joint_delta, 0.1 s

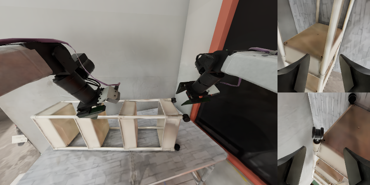R joints -2 103 114 -67 -8 78, 437 -191 292, 55 11 -82, -81 -16 -57, 74. L joints 1 81 98 -81 12 81, 297 234 297, 43 -19 -88, -90 -16 -40, 58. Camera 19 11 506, 92 10 -39, 8 -100 -4

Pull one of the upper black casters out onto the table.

R508516499528498588499 L513489499471531594499
